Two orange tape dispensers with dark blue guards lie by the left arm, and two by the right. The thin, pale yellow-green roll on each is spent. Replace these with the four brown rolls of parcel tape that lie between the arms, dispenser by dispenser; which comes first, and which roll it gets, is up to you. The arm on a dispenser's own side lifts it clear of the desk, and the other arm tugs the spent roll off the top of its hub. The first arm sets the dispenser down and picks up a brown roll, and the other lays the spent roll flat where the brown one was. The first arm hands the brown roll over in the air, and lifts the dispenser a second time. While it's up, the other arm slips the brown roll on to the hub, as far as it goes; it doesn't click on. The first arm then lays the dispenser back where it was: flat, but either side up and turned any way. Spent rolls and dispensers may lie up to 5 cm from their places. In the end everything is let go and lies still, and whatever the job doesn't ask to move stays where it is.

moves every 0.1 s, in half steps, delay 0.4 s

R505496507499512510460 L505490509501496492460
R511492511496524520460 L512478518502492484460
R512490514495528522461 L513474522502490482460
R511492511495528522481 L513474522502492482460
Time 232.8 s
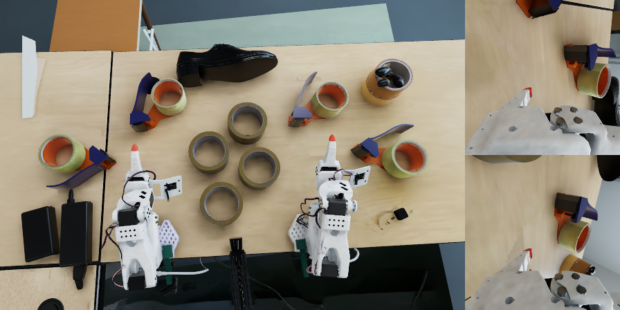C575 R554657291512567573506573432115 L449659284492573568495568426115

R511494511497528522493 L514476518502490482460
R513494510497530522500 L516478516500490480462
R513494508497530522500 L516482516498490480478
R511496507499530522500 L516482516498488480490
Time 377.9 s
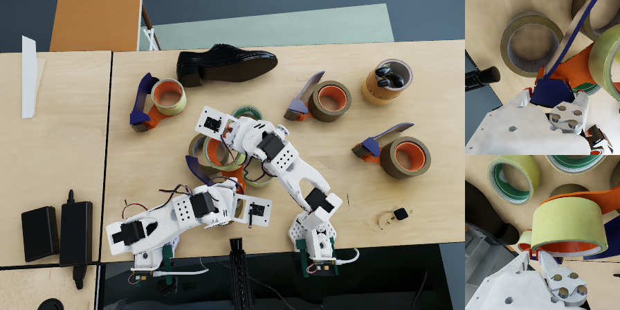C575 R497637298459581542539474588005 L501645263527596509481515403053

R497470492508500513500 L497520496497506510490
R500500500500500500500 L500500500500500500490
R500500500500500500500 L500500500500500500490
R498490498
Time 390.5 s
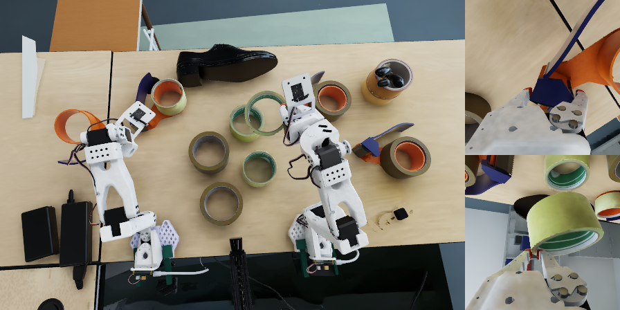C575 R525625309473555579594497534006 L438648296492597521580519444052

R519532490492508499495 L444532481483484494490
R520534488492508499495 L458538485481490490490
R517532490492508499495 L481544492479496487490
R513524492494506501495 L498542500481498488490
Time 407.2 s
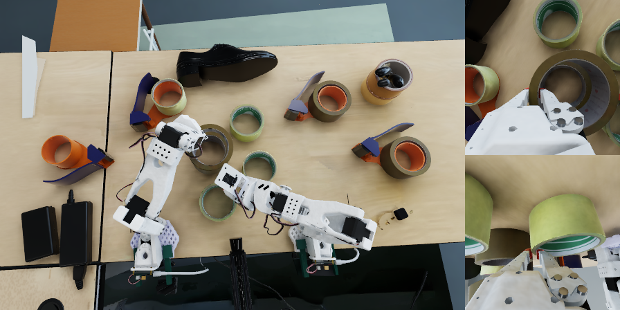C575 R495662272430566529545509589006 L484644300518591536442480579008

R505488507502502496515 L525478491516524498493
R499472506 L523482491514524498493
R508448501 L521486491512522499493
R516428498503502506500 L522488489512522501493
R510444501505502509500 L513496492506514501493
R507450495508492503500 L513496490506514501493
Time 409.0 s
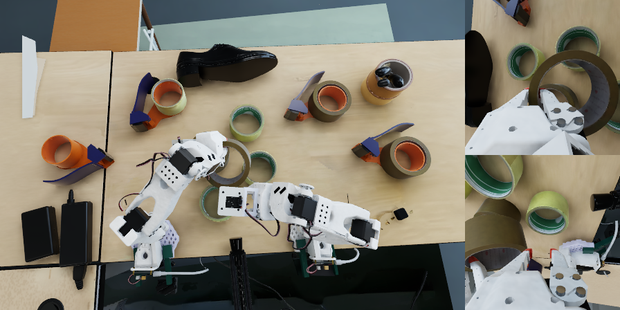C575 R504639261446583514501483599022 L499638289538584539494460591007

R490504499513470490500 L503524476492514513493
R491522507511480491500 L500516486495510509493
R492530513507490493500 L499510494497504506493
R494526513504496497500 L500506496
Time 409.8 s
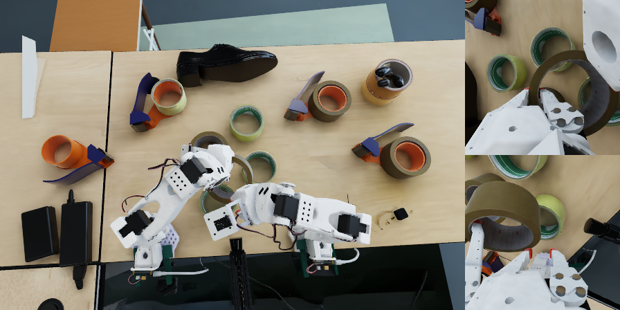C575 R502642260456589509462472588022 L501642282536588531513463592007

R499502508501504506500
R499504510503506506500
R499506512503506506500
R499506510503506506500
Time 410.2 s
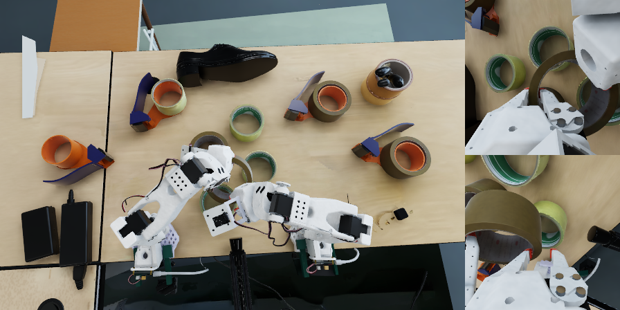C575 R502647262457590510464472589022 L501642282536588530514463592007

R497502510503504506500
R499498508501504506500
R497494506501504506500
R497492508501504506500
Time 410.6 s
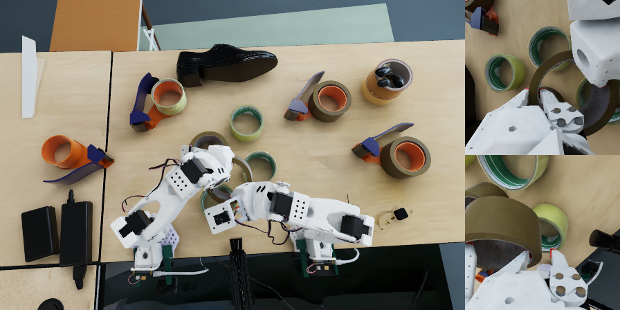C575 R502649263456589511465472590022 L501642282536589530514463592007

R497492508501504506500
R497492506501502506500
R498494504
R498496502
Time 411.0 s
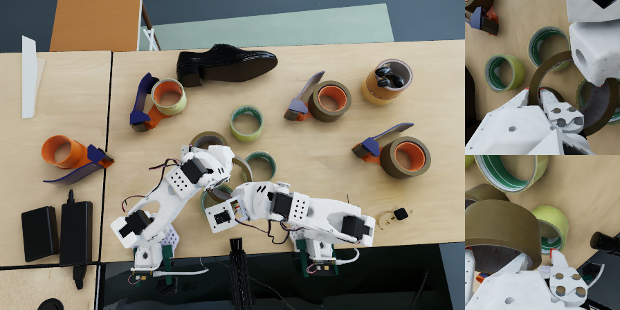C575 R502650263456589512466472590022 L501642282536589530514463592007

hold
hold
R504502497500496498478
R507504493500492496478
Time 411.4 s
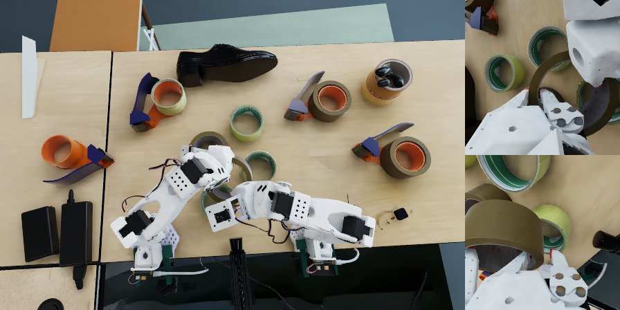C575 R502650264455588513468470590022 L501642282536589530514463592007

R507504489501492494487
R505502495500494496493 L502502496
R502500496500496498493 L502502496
R502500496500496498493
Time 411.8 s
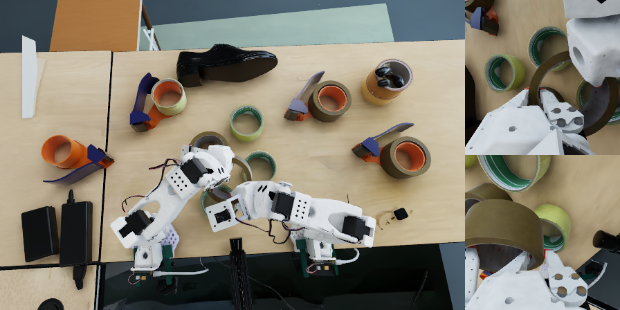C575 R502650263454588513467470590011 L501642282536588530513463592007

hold
hold
hold
hold
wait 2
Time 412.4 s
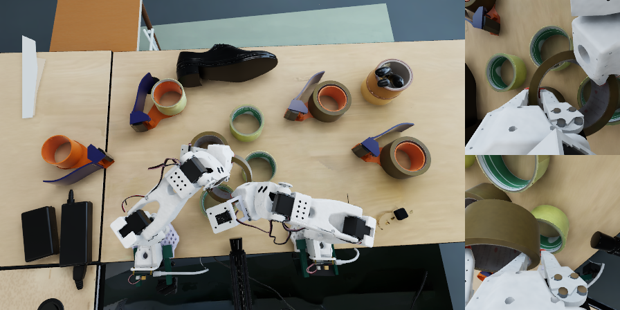C575 R502650263455588512466470589008 L501642282536588530513463592007

hold
L497504508498496504540
L492508513497494506540
L494488503498498502540
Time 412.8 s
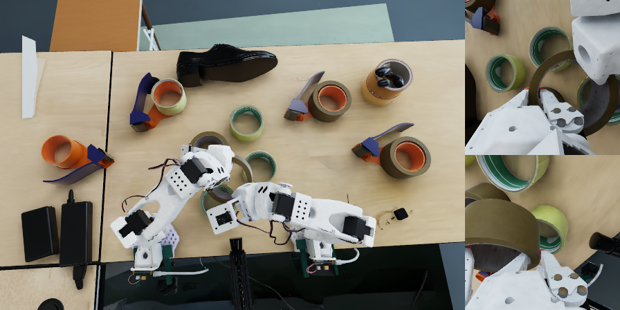C575 R502650263455589512465471589008 L501642282536588530513463592007

R496496502 L493474491498500502533
R496496502 L486454486507500489520
R496496502 L478444483515498480510
R491490505501506508494 L472448497517488476500
R489484511500512514494 L472466513513480479500
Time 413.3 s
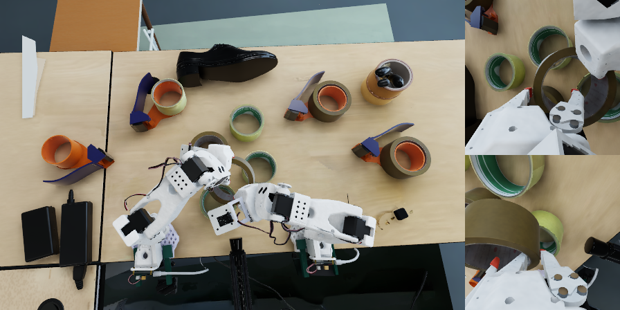C575 R504652262459591510463473589008 L501640282535589529514464592052

R489484509499510512494 L472480519504472482500
R491486507499508510494 L474484519500470484500
R491486505499508510494 L476490517496470485500
R493488505499508508494 L478494517494468487500
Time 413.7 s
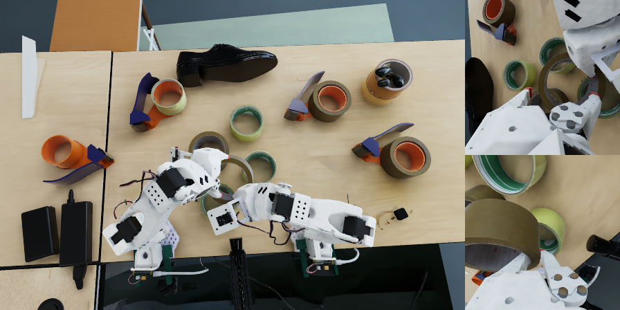C575 R502650263456589512466471589007 L497629278547579538507453588067

R493488505499506506494 L477500519489466489500
R495490505499506506494 L476504519487464488500
R496492503498506504494 L477508519485464490500
R496494503498506504494 L479512520483462492500
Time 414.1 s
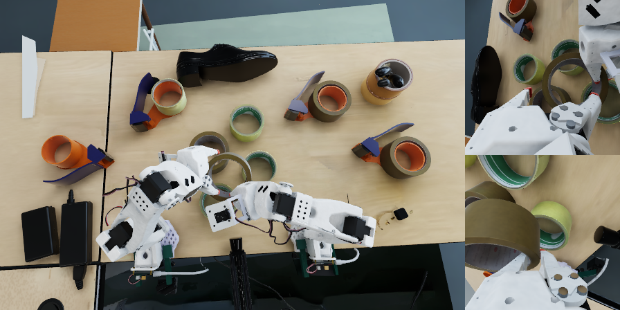C575 R501648263451586513471470591007 L494626281548575546485455588067

R498494504498506502494 L479512520481462492500
R498494502498506502494 L477510521483462490500
R500494502498506502494 L477512521483460490500
R500496502496506500494 L477514519483460490500
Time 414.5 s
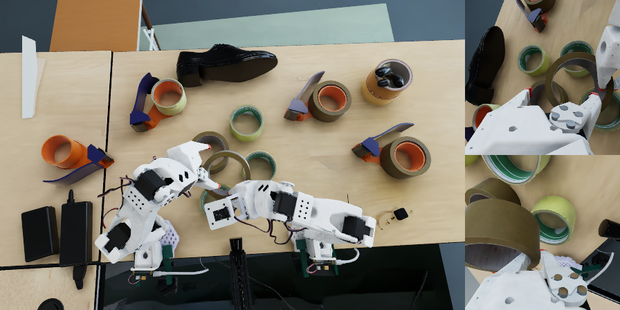C575 R500646264449585514474469592007 L491626283545575549465464586067

R500496502496506500494 L477516519481462492500
R500496502496506500494 L477514521483460492500
R500496502496506500494 L477512521483460490500
R500496502496506502494 L476512519483460490500
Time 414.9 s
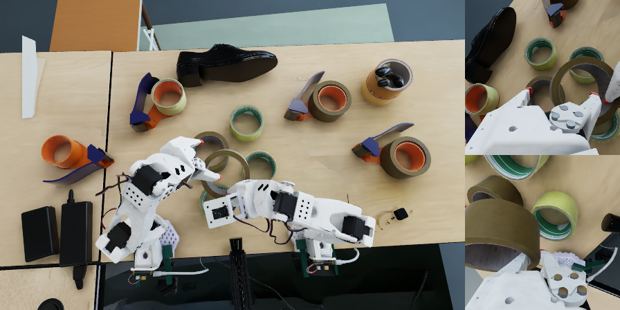C575 R499645264447584515477469593007 L488627286540576551441478578067

R500496502496506502494 L476514519485460490500
R502496502496506500494 L476514519485460490500
R502496502496506500494 L476512519487460490500
R502498504496508500494 L476512519485460490500
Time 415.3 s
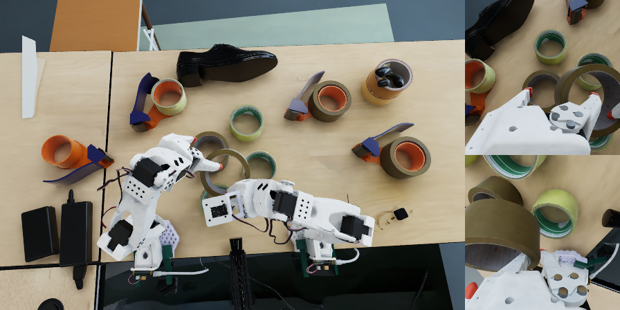C575 R499644264447584515480471594007 L485629289533580551423492563067

R500498502496506500494 L474512519485458488500
R500498502496506500494 L472514519487458488500
R502498502496506500494 L472514519487460490500
R502496502496506500494 L472514517487460490500
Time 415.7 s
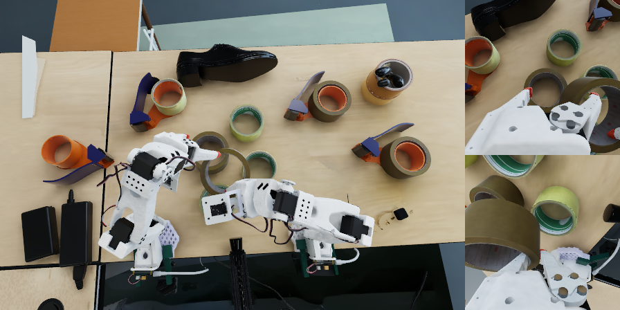C575 R498643264446583515484472595007 L482631293526582550408506539067

R500496502496508500494 L472514517487458488500
R500496504496508500494 L470512514487458488500
R500498504496506500494 L470516514487460490500
R502496502496506500494 L470514516489458489500
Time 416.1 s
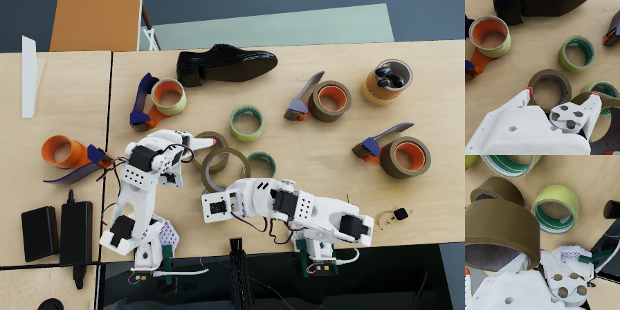C575 R498642264446583515487474596007 L478632296521584549403515516067

R502496502496506502494 L470514514487458488500
R502496502496508502494 L468514512487458490500
R502498502496508500494 L468514512489460491500
R500496504496506500494 L469514510489458491500
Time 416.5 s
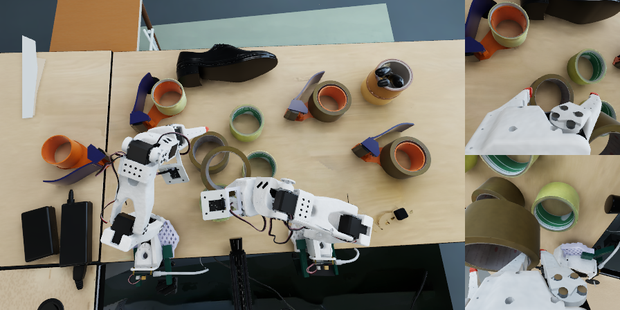C575 R497641265445582516490475596007 L474634298516586548404524489067

R500496504496506500494 L467514508489458489500
R502496504496508500494 L467514508491458491500
R502498502496508500494 L467514508491458491500
R502498502496508500494 L465516508491458491500
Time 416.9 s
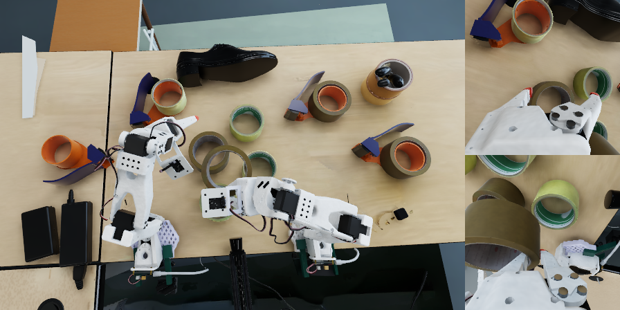C575 R497640265445582516494477597007 L470637301511589545412530462067

R502498504496506500494 L465516508491458491500
R502496504496508502494 L465516506489458491500
R502496502496508500494 L465516504489458491500
R502496502496506500494 L465514504491458491500
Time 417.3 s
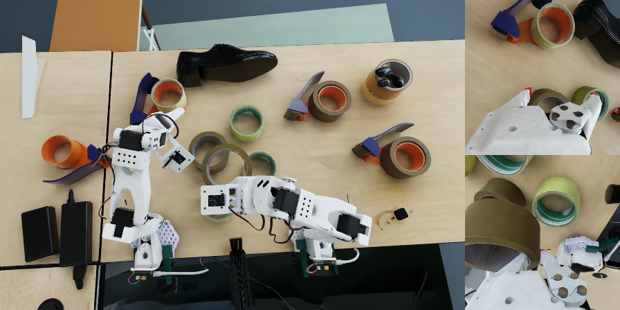C575 R497639265444582516498479598007 L464638303506590542431534437067

R502496504496508500494 L466514502493458491500
R502498504496508500494 L464516500491458491500
R502498504496508500494 L464514502493456491500
R502498502496508500494 L466514502495456491500
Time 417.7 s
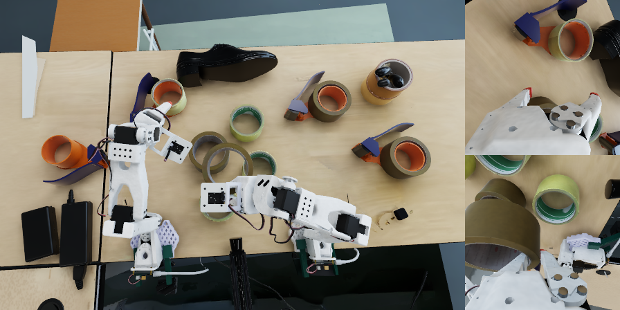C575 R497638265444581517501481598007 L459641304502592538450534421067

R502498502496506500494 L466514500495458491500
R502498504496506500494 L464518500493458491500
R502498504496508500494 L464516500493458491500
R502496504496508500494 L464516498493458491500
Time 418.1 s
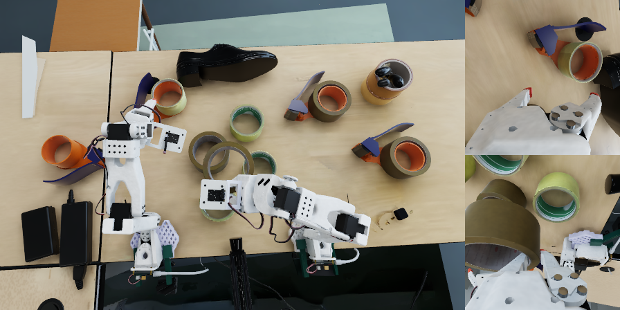C575 R497637266444581517506483598007 L454642304499593536476534409067

R502498504496508500494 L464514496495458491500
R502498504496508500494 L466514494495458491500
R504498502496508500494 L466516494493458491500
R504496502496508500494 L465518492493458491500
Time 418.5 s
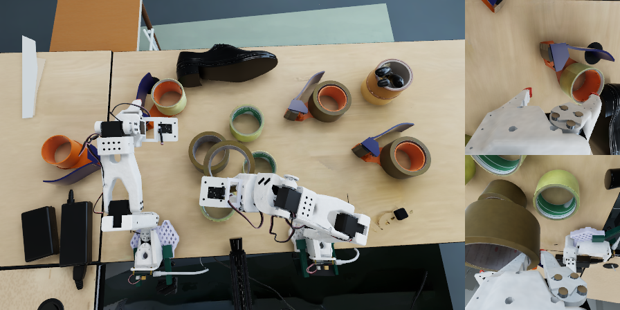C575 R497636266443581518509485598007 L449645304496595531503532405067

R502498504496508500494 L465514490493458493500
R502498504496508500494 L467516488493458491500
R502502502496506498494 L477512491495472495500
R502500504 L479510489495476495500
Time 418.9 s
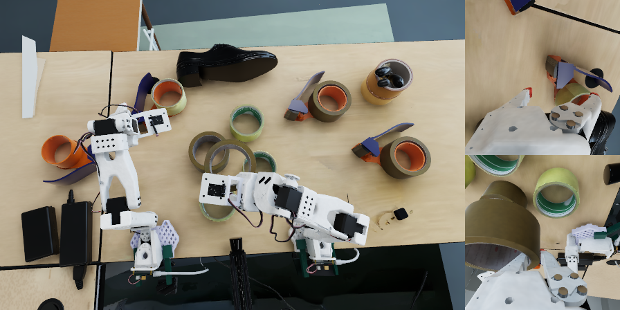C575 R497635266443580518513487598007 L444647304494596527531528409067

R503500504498506500494 L477512487493472495500
R503498504498506500494 L475512489495472495500
L483510490494482497500
R502500502498504500494 L483510488494482497500
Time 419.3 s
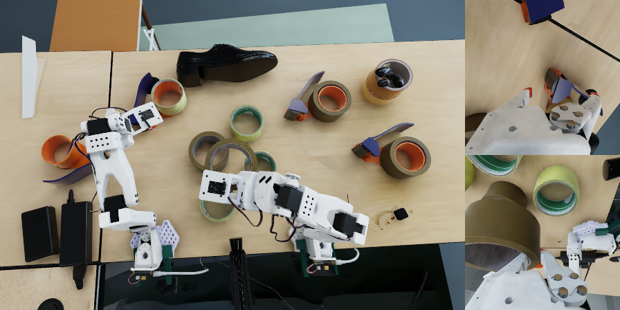C575 R496634266443580519516489598007 L440648303493597524550524417067

R502500502496506500494 L482510486493476495500
R502498502496506500494 L480512485493474495500
L482512486493476495500
L485508490494484497500
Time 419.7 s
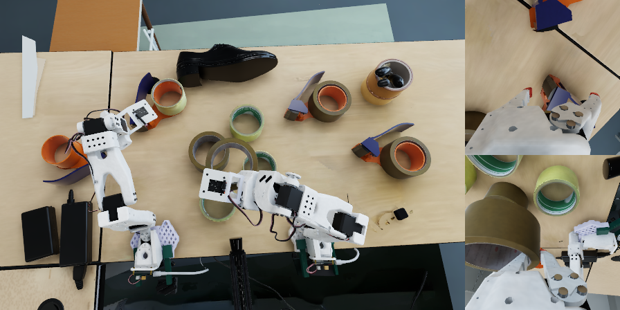C575 R497634267443580519518489598007 L437649302492597522561522424067

L489508493494492497500
L491506493496492498500
L491504493498492500500
L491502495498494500500
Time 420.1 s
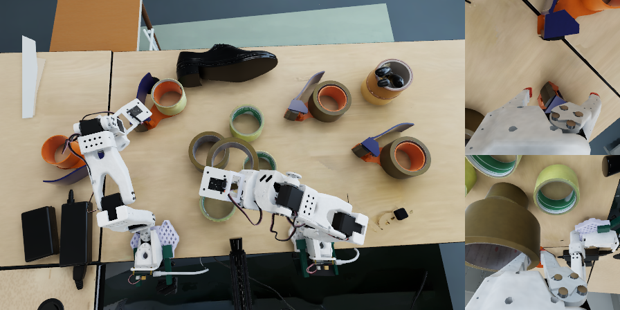C575 R497633267443580519520491598007 L435650300492598519570519431067

L491504495498494500500
L494502497
L496500498
hold
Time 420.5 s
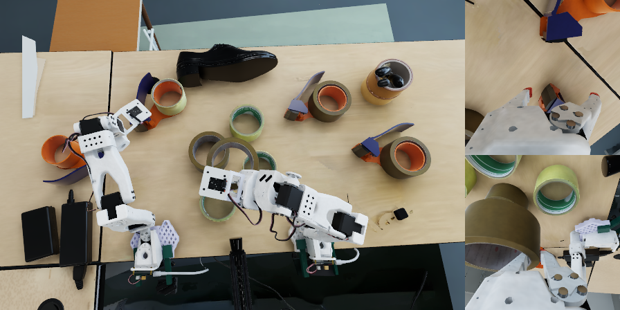C575 R497633267444580519520491597007 L434651300493598517572517432067

hold
hold
L471496490502484500500
L444492481506470503500
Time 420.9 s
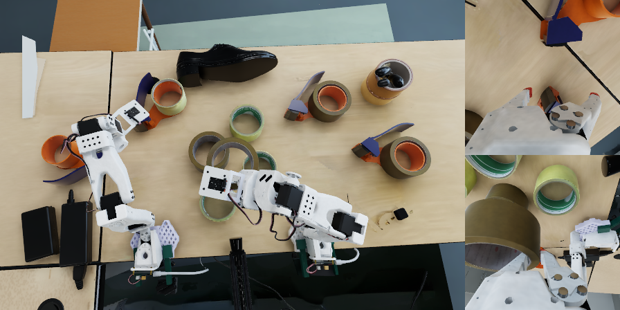C575 R497633267444580519520491597007 L434651299493598516573516433067

L455492487506478503500
L466500482500482500500
L457504473496474498500
L470520480491482495500
L493532495487496492500
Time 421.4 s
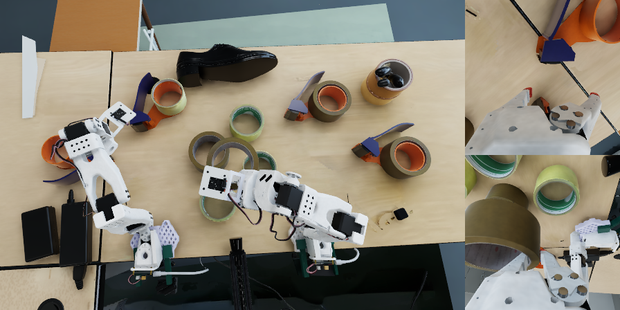C575 R497633267444580519521491597007 L427651297491598515581517443067

L500538500483500490500
L500536500485500490500
L502530500487502492500
L500518502495502495500
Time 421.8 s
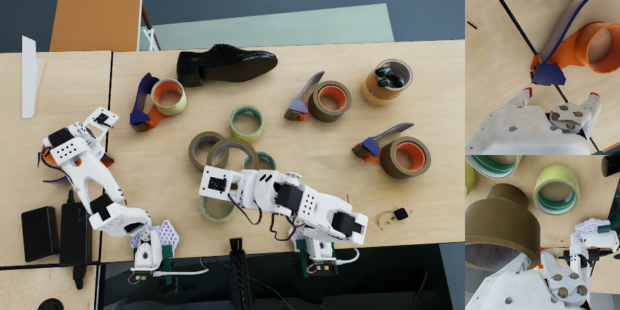C575 R497633267444580519521491597007 L421653293491599510588513454067

L500514504496500498500
L500512504498502498500
L500512504498502500500
L500512504498502500500
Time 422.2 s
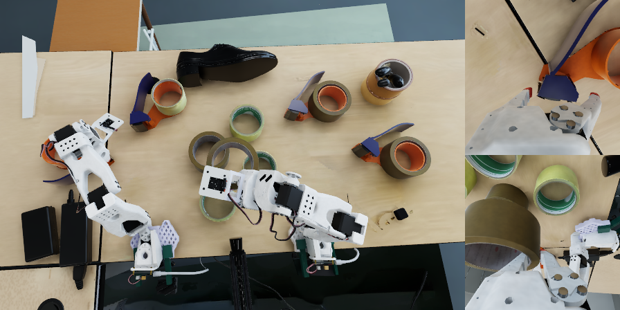C575 R497633267444580519521491597007 L421661291499600497588500453067

L500514502498502498500
L500514502498500498500
L500508502
L502504502
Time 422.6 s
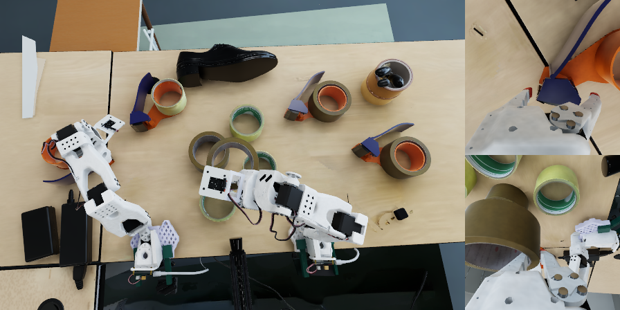C575 R497633267444580519521491597007 L421664291501600495589497454067

hold
hold
hold
R500498498500498500494 L495498505500504500460
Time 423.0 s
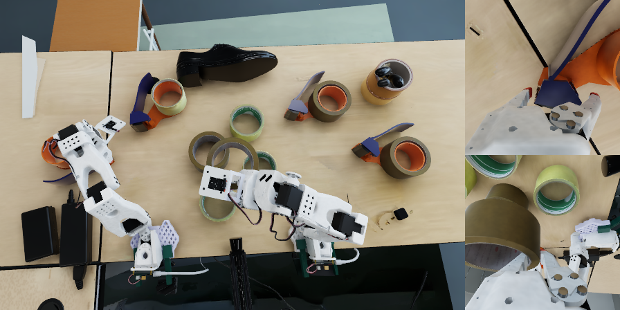C575 R497633267444580519521491597007 L421665292501600494589496454067

R497498496502496500494 L489496511502504500460
R497498496502494500494 L491498507500502500460
R497500496 L496500502500502500460
R496498498502494500494 L500500500500502500460
